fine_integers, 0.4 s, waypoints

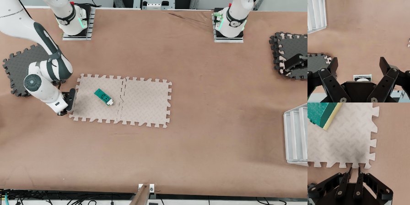R 564 -467 18, 0 -3 -100, 100 -5 0, 26. L 549 547 442, -3 -1 -100, -4 -100 1, 88. Camera 872 45 1041, -32 -2 -95, -2 100 -1
56436,-46699,1758,22574,21528,-305,2564,54932,54667,44214,31332,-663,-427,8760

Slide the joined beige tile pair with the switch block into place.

56436,-46699,1758,22574,21528,-305,6540,54932,54667,44217,31332,-665,-426,8760
